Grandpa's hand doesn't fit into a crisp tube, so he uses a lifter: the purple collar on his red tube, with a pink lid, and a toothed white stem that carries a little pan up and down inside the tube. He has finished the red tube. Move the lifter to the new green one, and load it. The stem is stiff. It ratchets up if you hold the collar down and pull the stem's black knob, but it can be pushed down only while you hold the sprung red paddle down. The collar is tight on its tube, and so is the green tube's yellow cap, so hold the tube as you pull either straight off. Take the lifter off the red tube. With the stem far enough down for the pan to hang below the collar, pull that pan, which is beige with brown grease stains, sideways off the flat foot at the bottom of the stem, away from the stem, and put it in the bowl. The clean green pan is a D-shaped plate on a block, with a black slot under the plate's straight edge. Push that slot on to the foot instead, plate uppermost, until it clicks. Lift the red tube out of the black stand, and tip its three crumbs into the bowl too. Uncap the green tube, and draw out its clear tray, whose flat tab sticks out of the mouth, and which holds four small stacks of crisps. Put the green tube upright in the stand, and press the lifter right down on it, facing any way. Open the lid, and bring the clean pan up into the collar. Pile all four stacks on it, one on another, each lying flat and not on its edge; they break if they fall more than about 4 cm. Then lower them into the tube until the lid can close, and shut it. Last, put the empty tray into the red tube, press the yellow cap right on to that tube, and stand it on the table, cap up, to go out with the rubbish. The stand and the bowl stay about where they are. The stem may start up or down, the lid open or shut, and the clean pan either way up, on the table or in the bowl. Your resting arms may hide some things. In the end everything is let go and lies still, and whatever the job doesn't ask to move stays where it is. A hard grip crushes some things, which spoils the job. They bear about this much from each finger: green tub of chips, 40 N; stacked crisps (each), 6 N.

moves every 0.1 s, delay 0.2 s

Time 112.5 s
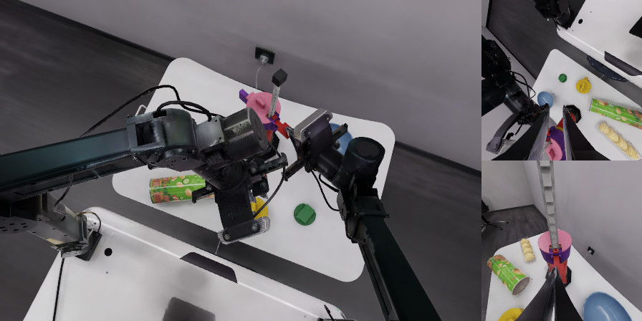C573 R530673325440534573578503563000 L513650277551584484415547475020

R501509501 L496478508489492496500
R501510501 L496478510488491495493
R501513501 L497476513485489494494
R501511500 L498470521484486493500
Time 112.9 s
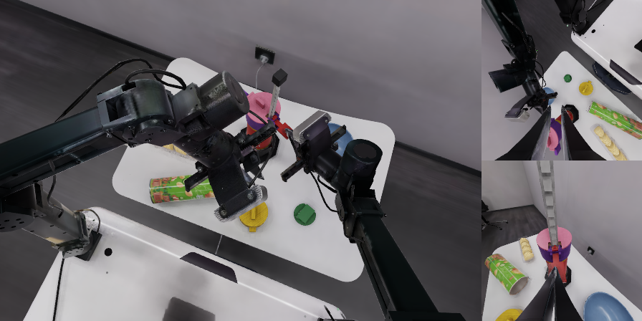C573 R530676325440533573578502563000 L511641282558579481422548459014

R502506500 L500470522483486492500
R502504500 L502475521482487492492
R502505500 L504479524482487493492
R501505500 L507480526483487492500
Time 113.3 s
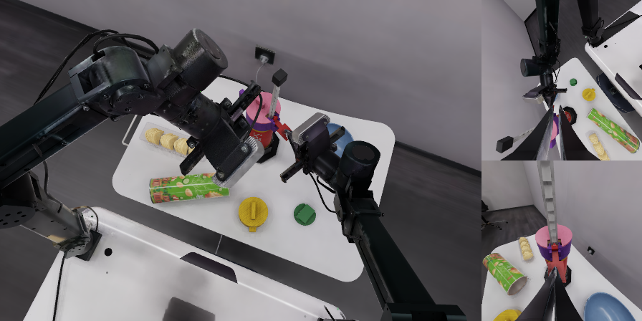C573 R530677325440532573578502563000 L511631292569570480436545437005

R501505500 L508481526483487492500
R502505500 L510484527482487491500
R502505500 L511486529482487491500
R501505500 L513489530482488492500
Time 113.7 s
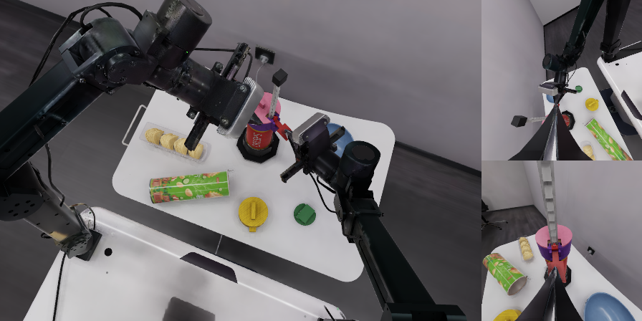C573 R530677325440532573578502563000 L513624303578559481454535419000

R502505500 L514492531482488492500
R502505500 L514494530483488492500
R501505500 L513495527485489492500
R501505500 L511497520488493494500
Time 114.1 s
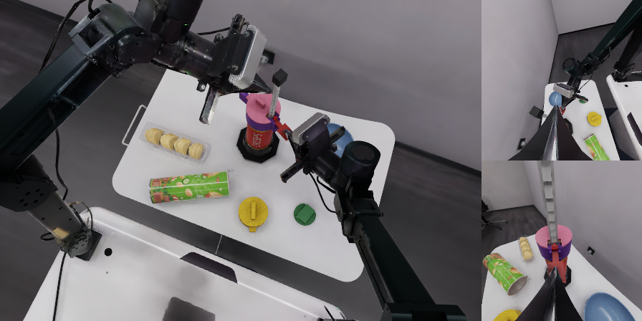C573 R530677325440532573578502563000 L517622316586548485472520406000

R502505500 L509499516490494495500
R502505500 L508501513492495495500
R501505500 L507500512493496496500
R501505500 L506499510494497496500
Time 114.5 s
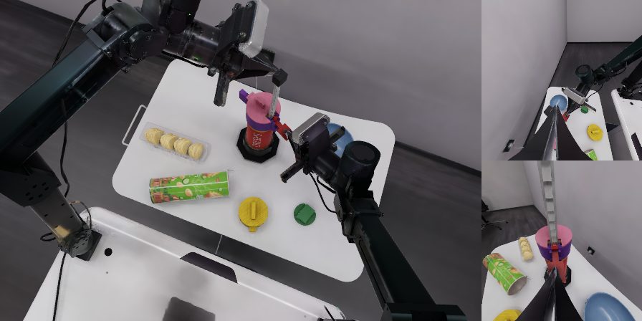C573 R530677325440532573578502563000 L520623325591541489484508402000

R502505500 L505499507495498497500
R502505500 L504498503497499497500
R501505500 L502501501
R501505500 L501504500
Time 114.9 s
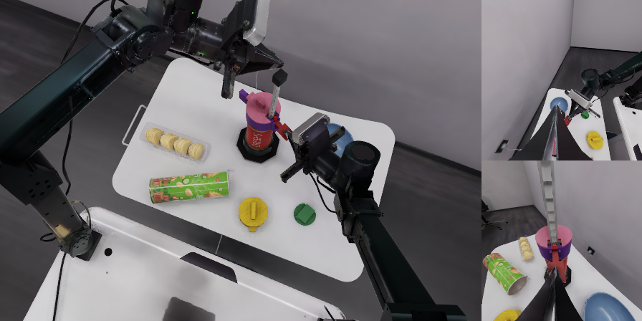C573 R530677325440532573578502563000 L522623329592538491490502401000

R502505500 L500503498
R502505500 L500501498
R501505500 L500497498
R501505500 L500495498
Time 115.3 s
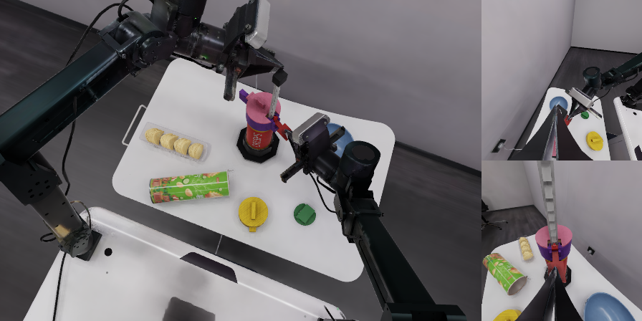C573 R530677325440532573578502563000 L522627330592538491490500400000

R502505500 L500494498
R502505500 L500494497
R501505500 L500495498
R501505500 L500497499
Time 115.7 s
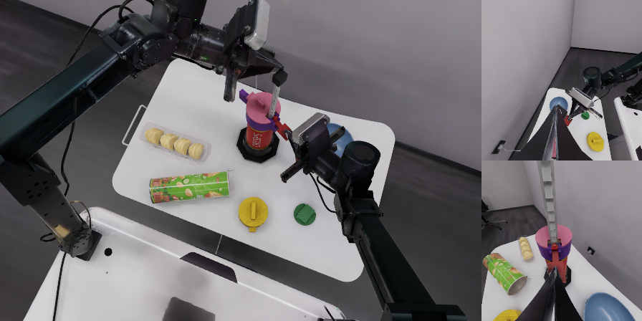C573 R530677325440532573578502563000 L523627329593537491490501400000

R502505500
R502505500
R501505500
R501505500
R502505500
R502505500
R501505500
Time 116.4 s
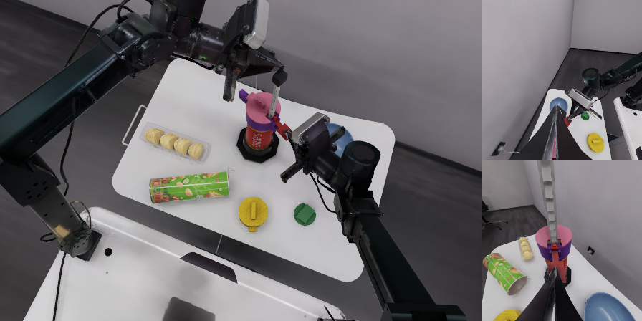C573 R530677325440532573578502563000 L522626329593536491490501401000

R501505500
R502506500
R502507500
R502507500
R502506500
R502506500
R502506500
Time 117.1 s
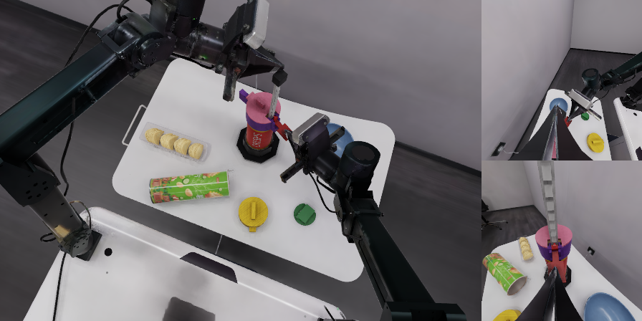C573 R530678325440532573578502563000 L522626329593536491490501401000

R502505500
R502504500
R502504500
R501503501
R501503500
R501503500
R501503500
R501503501
R501502501
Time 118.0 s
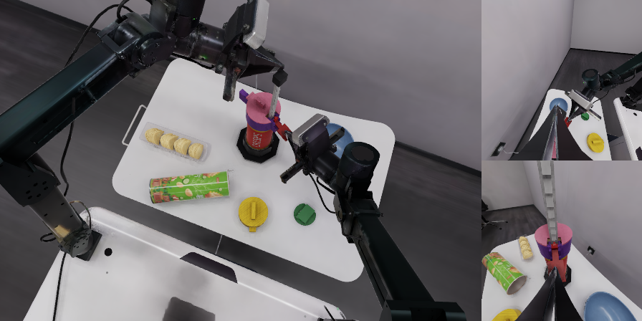C573 R530679325440533573578502563000 L522626329593536491490501401000

R501502501
R501502500
R501502500
R501502500
R501502501
R501502501
R501502500
hold
R501502501 L500505499
R501503501 L501509498
R501503500 L501517500500500501500
R501503500 L501523502500499501500
R501503500 L500524503
R501503500 L500524503
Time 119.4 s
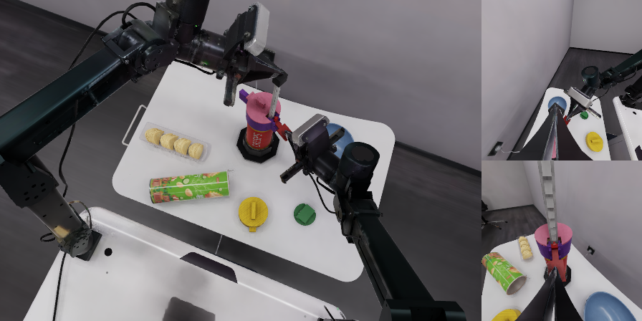C573 R530679325440533573578501563000 L523630328592537490489500401000

R501503500 L500522503
R501502500 L500520503
R501502500 L499521503
R500502500 L499522503
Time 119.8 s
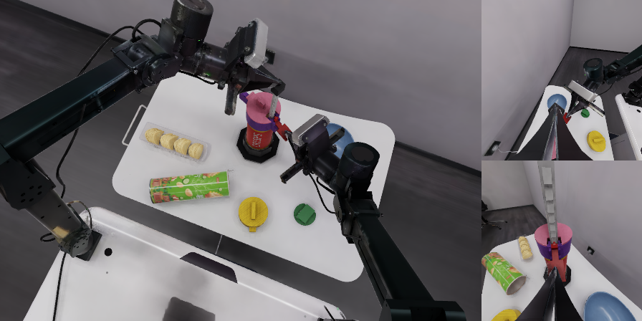C573 R530679325440532573578501563000 L523638328592537490489500401000

R500502500 L499522503
R500502500 L500522503
R500502500 L500521503
R500502500 L500522503
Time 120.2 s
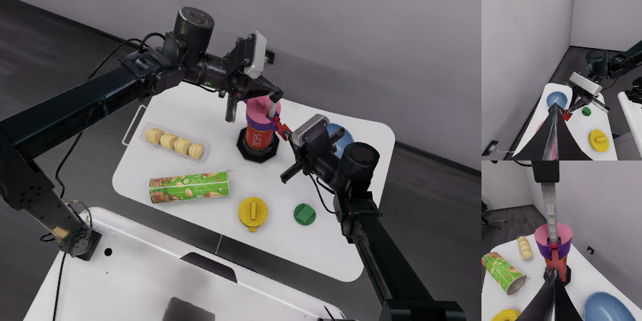C573 R530679325440532573578501563000 L523646328592537490489500401000

R500502500 L500524502
R500502500 L499525502
R500502500 L500519502
R501502500 L500511502
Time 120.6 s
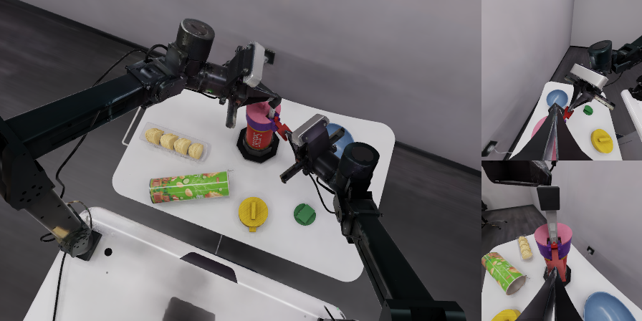C573 R530679325440532573578501563000 L522652328593536490490500401000

R501502500 L500505502
L500504502
R501490499 L500496502500500500500
R501478499 L500489501
R500467499 L500483501
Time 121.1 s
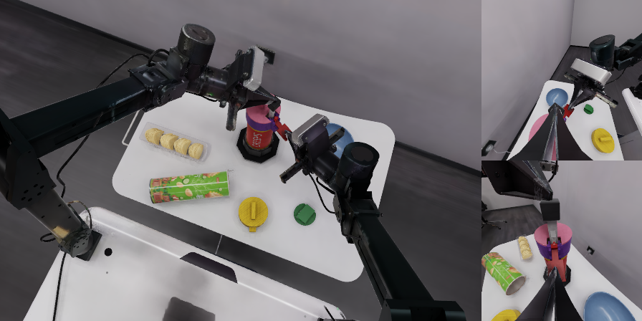C573 R530679325441533573578501562000 L522654328593537490490500401000

R498461500503499500500 L499482500
R498473499503499500500 L499489500
R497484499504498501500 L499496499
R498490500504498501500
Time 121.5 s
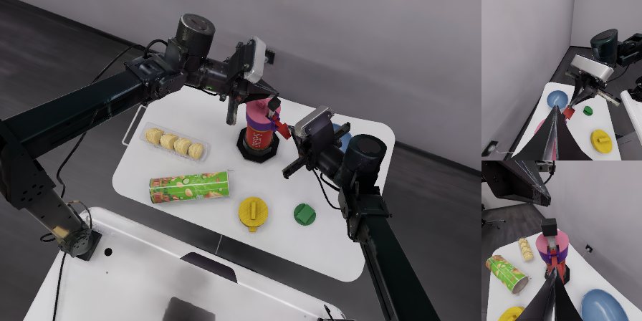C573 R531671325443536574579502561000 L523648329593536490490500401000

R497488500504498501500
R497488500504498501500
R498488501504498501500
R498488501505498501500
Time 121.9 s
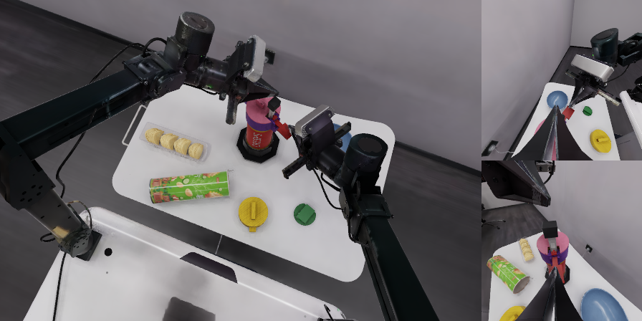C573 R531671325443537573580503561000 L523648329593537490490500401000

R498487501505498501500
R498487501505498501500
R498487501505498501500
R498487501505498501500
R498487501505498501500
R498489500504498501500
R498493500
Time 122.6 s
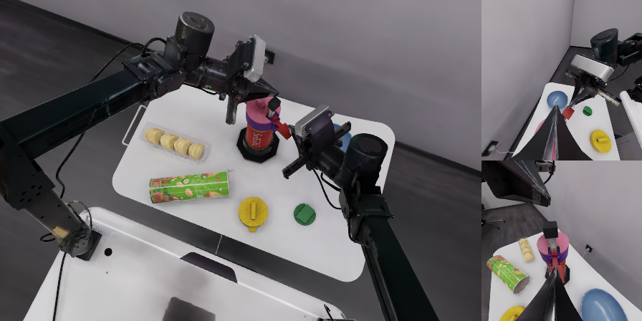C573 R531670325443536574579502561000 L523648329593536490490500401000

R499496501
R499497501
R499497500
R499497500
R499497500
R499498500
R499498500
R499497500
R499497500
R499498500
R499498500
R512494494503496499524 L494496506507499499514
R526491489505493498524 L489491510513499499508
R529491487505492498516 L488489512515498499505
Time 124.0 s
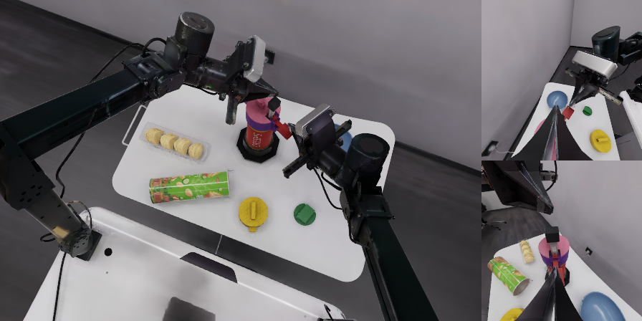C573 R531668325441534574578501562004 L522648329593537491490501401002

R518508486505487500527 L485493514517498499500
R509524485506482501526 L482496514520497499506
R503522490504487501513 L488498510515498499505
R495522496504489502526 L490500509514499499509
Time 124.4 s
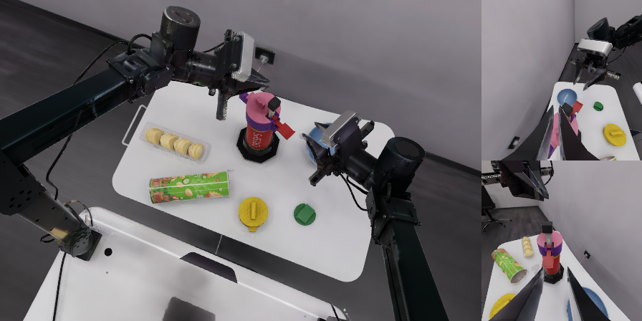C573 R540668321434529569571496570041 L517645332593537499492519402009

R491526501504489504525 L489504508515499499507
R491535501502489505513 L488505509515498499500
R490532505503489505516 L488505510516498498510
R489531508504489505515 L487508509517498498510
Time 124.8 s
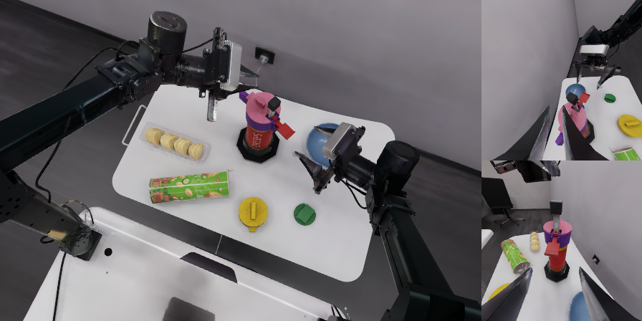C573 R539679320424525560561496579072 L512646334593536507493536407019

R489528508503490505508 L488508508517498499505
R488527511503490506500 L489509507517498499500
R488528514503490506500 L489511507518498499500
R489527512502491506500 L489512507517498499500
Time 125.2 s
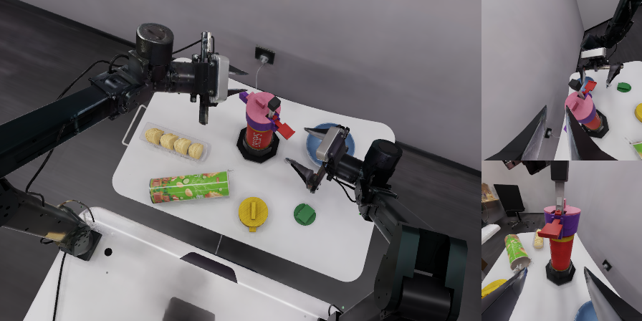C573 R535691323416518551551498586087 L507651336593533515495552415028

R489526513501491507500 L489512507517498499508
R489527516501491507500 L490513506517498498508
R490526515500492507500 L491512506516498498500
R493514507500495504500 L490515506519497499512
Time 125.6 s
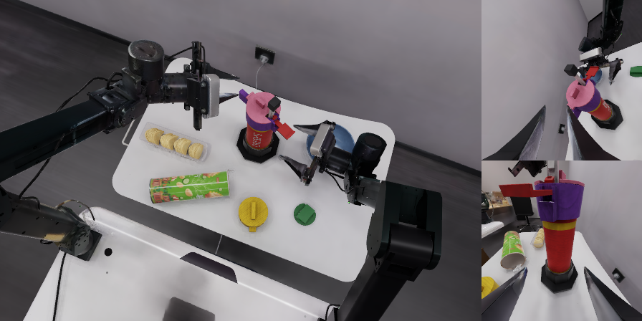C573 R531702330410511542542499591087 L503657337593529523497568427034

R497503500500497502500 L489518506523497499512
R498498498 L489521505525497499507
R499500498 L491520506525497498500
R499500498 L494518505524497499500
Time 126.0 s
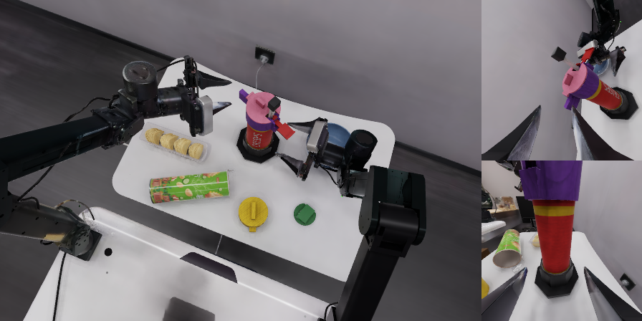C573 R529707333408507538538499593087 L499666337592523531498583444047

R499501498 L496515504523497499500
R499501497 L497508504517498499500
R499501497 L498506504515498499500
R499501498 L500506503515498499500
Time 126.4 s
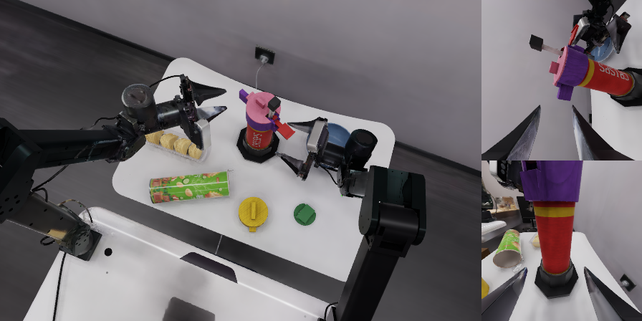C573 R529707333408506538538499593087 L496674338592513538500594467048

R499501498 L500508502514498499500
R499501498 L500505501511498499500
R499501497 L501504501511498499500
R499501497 L502505501512498500500
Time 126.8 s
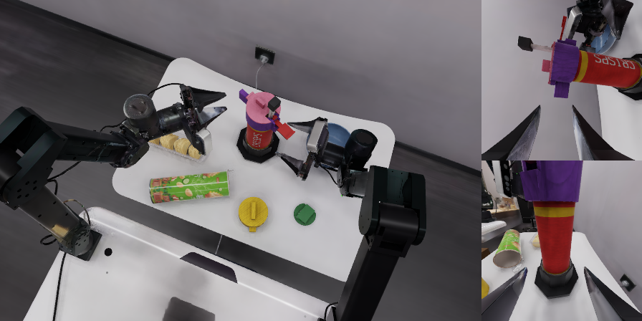C573 R529707333408506538538499593087 L496678338591507541501599483048

R499501498 L502506501513498500500
R499501498 L501504501512498499500
R499501498 L500502501507499499500
R499501498 L500499501504499499500
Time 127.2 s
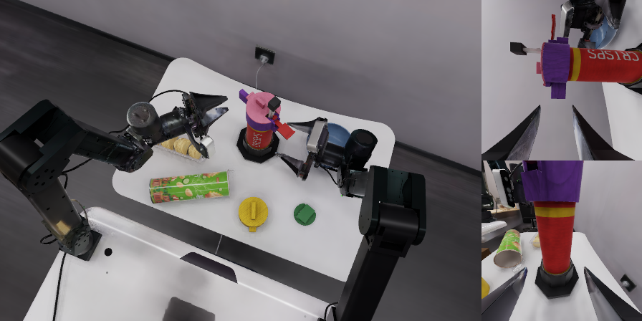C573 R529707333407506537537499593087 L497680338590501543501600497048

R499501498
R499501498
R499501498 L499502501
L499502501
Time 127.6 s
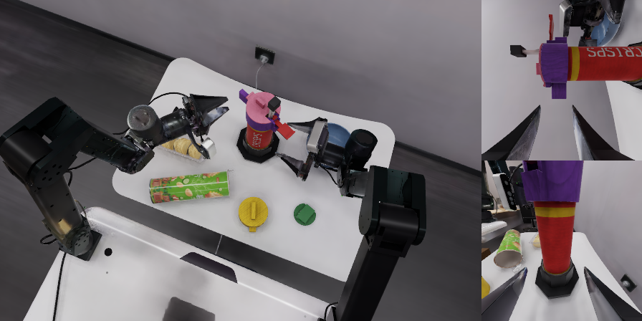C573 R529707333407506537537500593087 L497680338590498543501600501048

hold
hold
R488501504 L511500506499500501500
R477501509 L522500511
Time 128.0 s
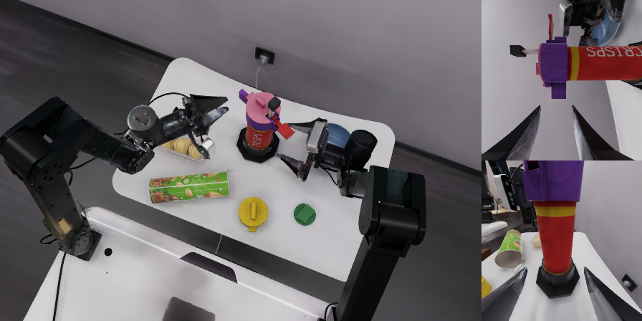C573 R529707332407506537537500593087 L497680338590498543502600502048

R472502512 L524502511
R475501513 L520505509
R478502513 L518503509
R478501514 L518502509
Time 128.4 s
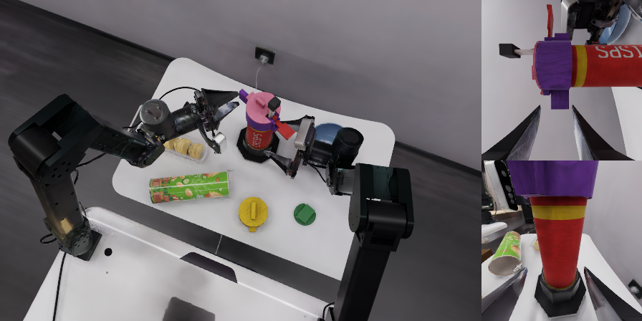C573 R520708334406506535535501594087 L504680341590498543501600502048

R488501510 L510503505
R497500506 L504503502
R502500503500502500460 L501502501500500501460
R503500503500502500460 L500502501500500501460
